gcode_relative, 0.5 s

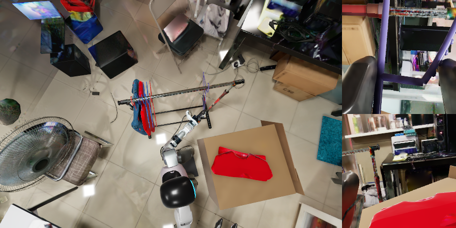R 224 -274 228, 60 76 26, 80 -58 -14, 72. L 293 374 75, 84 54 -8, 6 5 100, 42. Camera 18 209 1222, 4 18 -98, 97 -23 0

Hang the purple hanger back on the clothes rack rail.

T1 G91 G1 X0.0 Y0.0 Z0.0 A0.0 B0.0 C0.0 S72.0
T2 G91 G1 X0.9 Y0.4 Z-9.4 A0.0 B0.0 C0.0 S0.0
